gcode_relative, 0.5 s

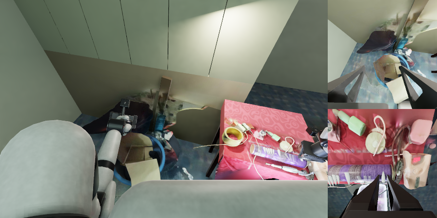R 378 -578 65, 15 -5 -99, -33 -94 0, 18. L 589 280 93, 74 12 -66, -3 -98 -21, 89. Base. Camera 64 61 712, 69 0 -72, 0 -100 0

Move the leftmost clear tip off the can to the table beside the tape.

T1 G91 G1 X2.3 Y2.5 Z0.3 A0.3 B-0.1 C0.2 S18.0
